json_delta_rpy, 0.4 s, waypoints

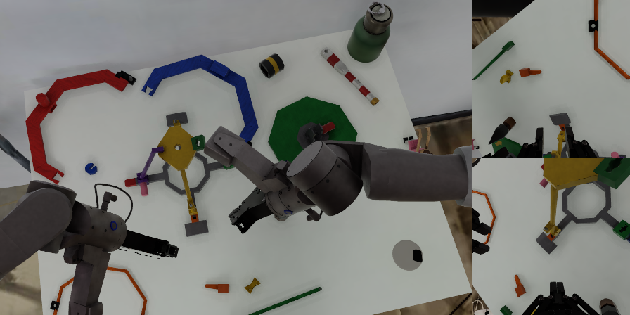R 322 -1 112, 7 47 -88, 66 -68 -31, 0. L 288 133 116, -13 -42 -90, 40 81 -43, 28. Camera 156 33 960, 31 -6 -95, -21 -98 0

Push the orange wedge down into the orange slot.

{"right": {"position": {"x": 14.7, "y": -12.4, "z": 9.5}, "rotation": {"roll": -0.1, "pitch": -0.6, "yaw": -0.5}}, "left": {"position": {"x": -28.6, "y": -24.3, "z": -13.7}, "rotation": {"roll": 4.1, "pitch": -8.2, "yaw": -25.1}, "grip": 0.41}}
